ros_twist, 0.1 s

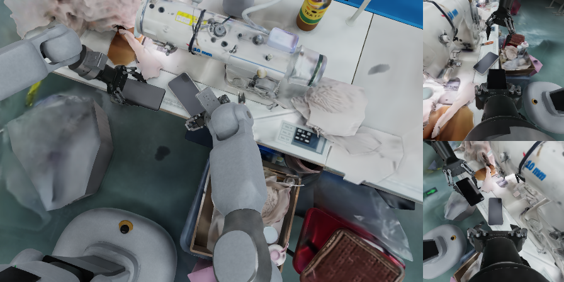R 619 -203 81, 23 34 -91, 82 -57 0, 102. L 609 -4 55, 1 -60 -80, -100 -3 1, 76. Camera 381 -317 1211, 14 5 -99, 33 -94 0

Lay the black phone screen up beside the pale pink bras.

right_twist: {linear: {x: 0.007, y: 0.003, z: -0.006}, angular: {x: -0.02, y: -0.01, z: 0.00}}
right_gripper: {position: 0.102}
left_twist: {linear: {x: -0.014, y: 0.018, z: 0.000}, angular: {x: 0.00, y: 0.00, z: -0.05}}
left_gripper: {position: 0.035}
